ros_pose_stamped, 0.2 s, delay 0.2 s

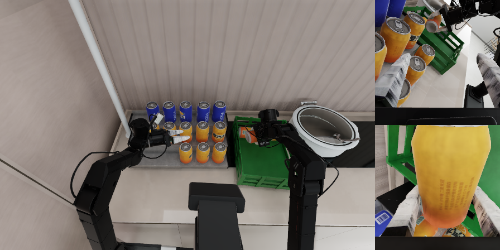R 509 -266 156, 56 3 -83, -78 -29 -55, 66. L 400 95 281, 35 -93 -9, -76 -34 55, 90. Camera -46 46 843, 66 4 -75, 6 -100 -1
right_pose: {position: {x: 0.5087, y: -0.2657, z: 0.1563}, orientation: {x: -0.771, y: 0.564, z: -0.228, w: 0.188}}
right_gripper: {position: 0.0660}
left_pose: {position: {x: 0.4000, y: 0.0946, z: 0.2807}, orientation: {x: 0.703, y: -0.227, z: 0.417, w: 0.530}}
left_gripper: {position: 0.0899}

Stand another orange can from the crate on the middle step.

right_pose: {position: {x: 0.4629, y: -0.2155, z: 0.2373}, orientation: {x: -0.885, y: 0.243, z: -0.329, w: 0.221}}
right_gripper: {position: 0.0254}
left_pose: {position: {x: 0.4000, y: 0.0943, z: 0.2807}, orientation: {x: 0.703, y: -0.228, z: 0.417, w: 0.530}}
left_gripper: {position: 0.0900}
